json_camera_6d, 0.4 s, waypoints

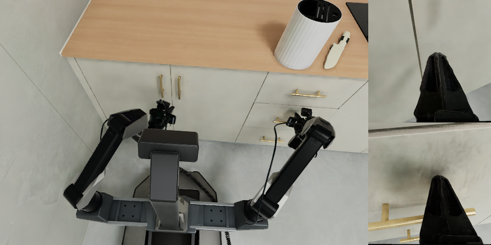R 567 -40 1082, 21 -60 77, 97 20 -11, 0. L -59 -72 1074, 43 -57 70, 89 39 -23, 0. Camera 797, 2 -53 -85
{"right": {"position": [0.567, -0.040, 1.082], "rotation": [0.093, -0.770, -0.631, 0.973, 0.205, -0.107], "gripper": 0.000}, "left": {"position": [-0.059, -0.072, 1.074], "rotation": [0.141, -0.719, -0.680, 0.892, 0.391, -0.228], "gripper": 0.000}}

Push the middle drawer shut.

{"right": {"position": [0.566, -0.052, 1.087], "rotation": [0.085, -0.760, -0.644, 0.975, 0.197, -0.104], "gripper": 0.000}, "left": {"position": [-0.059, -0.072, 1.075], "rotation": [0.141, -0.719, -0.680, 0.892, 0.391, -0.228], "gripper": 0.000}}
